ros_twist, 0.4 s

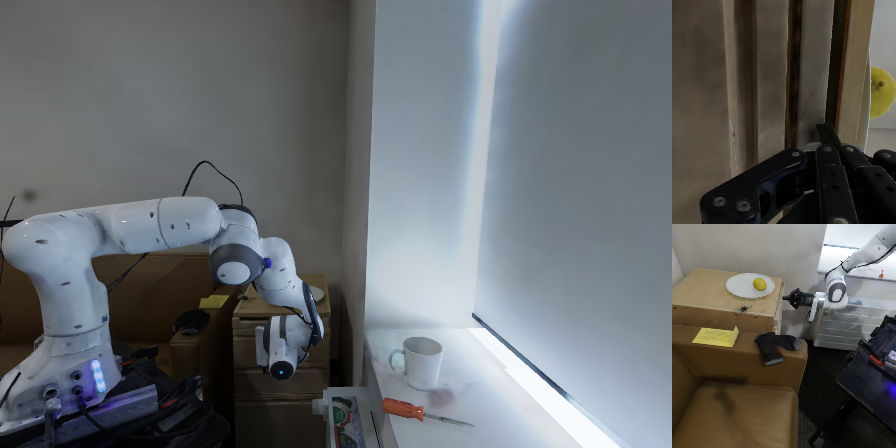R 675 60 163, 72 69 -3, 2 1 100, 1. Camera -200 -848 732, 79 60 -13, 61 -79 2

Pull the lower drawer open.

twist: {linear: {x: -0.028, y: -0.023, z: -0.056}, angular: {x: 0.00, y: 0.00, z: -0.06}}
gripper: {position: 0.000}
